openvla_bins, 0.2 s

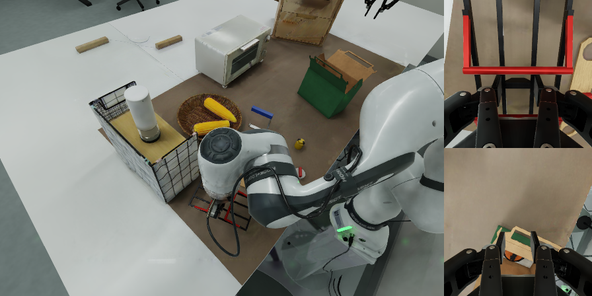R 641 -574 909, -7 57 82, 86 45 -24, 34. L 1 165 648, 1 50 86, 40 -79 46, 39. Camera 716, 6 -57 -82

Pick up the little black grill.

128 128 128 128 128 128 98 137 116 130 134 132 127 1
